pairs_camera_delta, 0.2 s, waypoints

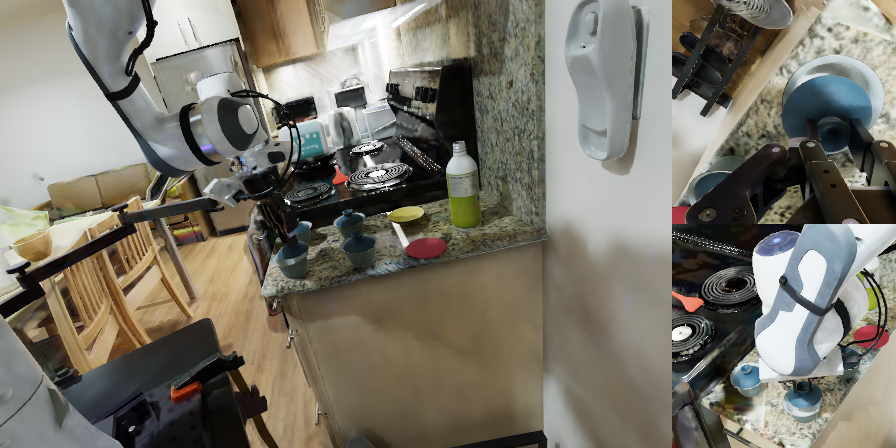R -103 34 772, 31 85 43, -59 -18 78, 27. Camera 393, -23 -89 -38

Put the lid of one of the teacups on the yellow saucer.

position x=+53 y=-46 z=+18 rotation rx=+0.2 ry=-0.8 rz=+0.5 grip=-27
